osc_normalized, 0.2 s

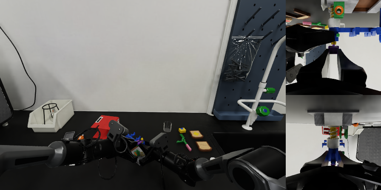R 475 -19 87, 70 71 -10, -71 70 0, 20. L 445 24 124, 66 -66 -37, 71 71 0, 13. Camera -1 -16 531, 92 0 -39, 0 -100 0

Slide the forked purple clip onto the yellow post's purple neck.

[0.000, 0.000, 0.000, 0.000, 0.000, 0.000, 1.00, 0.005, -0.009, 0.001, 0.000, 0.000, 0.000, 1.00]
